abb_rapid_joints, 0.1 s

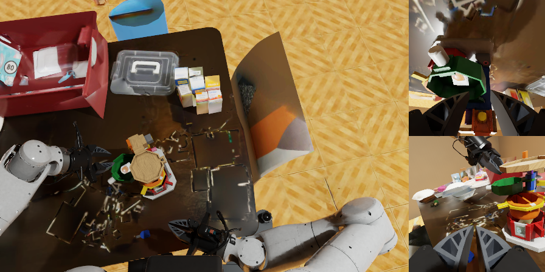R joints -25 -39 -46 -130 46 -27 -30, 193 70 159, 36 91 -20, 89 -40 -22, 4. L joints 53 -4 -40 -103 134 -23 51, 399 286 188, 28 -55 -79, 88 47 -1, 38. Camera 69 -40 1194, 38 2 -92, 1 -100 -1
T_ROB_R: MoveAbsJ [-25.1,-39.4,-46.2,-130.3,45.8,-26.8,-30.3], vmax, fine, tool0;
T_ROB_R: g_MoveTo 3.8;
T_ROB_L: MoveAbsJ [52.9,-3.7,-39.5,-102.5,134.3,-23.2,50.8], vmax, fine, tool0;
T_ROB_L: g_MoveTo 37.7;

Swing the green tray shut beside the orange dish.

T_ROB_R: g_MoveTo 3.1;
T_ROB_L: MoveAbsJ [55.4,-5.0,-41.8,-96.4,135.6,-17.1,54.5], vmax, fine, tool0;
T_ROB_L: g_MoveTo 38.2;
